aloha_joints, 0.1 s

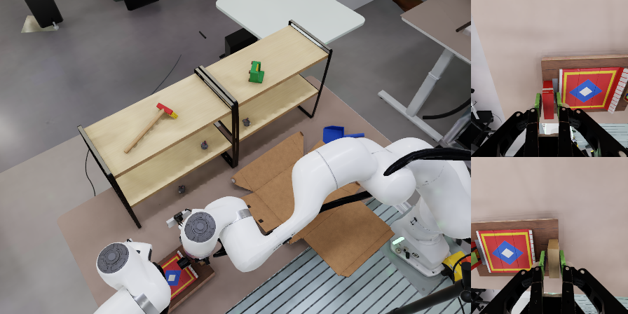R joints 46 48 34 -65 -36 108 77, 349 289 70, 21 1 -98, 7 -100 0, 29. L joints 6 -31 5 -160 3 129 4, 339 468 72, 0 0 -100, 6 -100 0, 30. Camera 9 392 1150, 44 -32 -84, -60 -80 0
[0.102, -0.545, 0.088, -2.791, 0.060, 2.246, 0.076, 0.35, 0.795, 0.834, 0.591, -1.131, -0.635, 1.886, 1.345, 0.34]

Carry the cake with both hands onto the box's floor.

[0.101, -0.549, 0.089, -2.794, 0.061, 2.244, 0.075, 0.00, 0.793, 0.834, 0.592, -1.128, -0.633, 1.882, 1.342, 0.00]
